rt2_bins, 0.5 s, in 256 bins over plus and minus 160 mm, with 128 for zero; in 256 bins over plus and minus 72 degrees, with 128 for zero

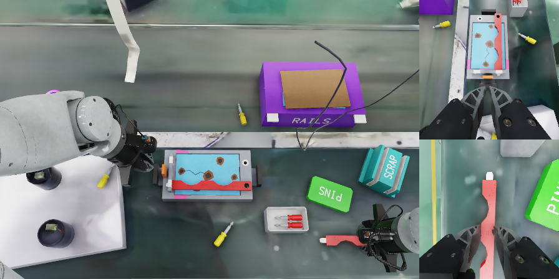R 173 -396 15, 0 18 -98, 100 1 0, 24. L 336 143 117, 0 -34 -94, -100 -1 0, 5. Camera 96 -2 859, 38 0 -92, 1 -100 1

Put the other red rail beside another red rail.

0 128 128 128 128 128 129 129 128 128 128 128 128 128 243
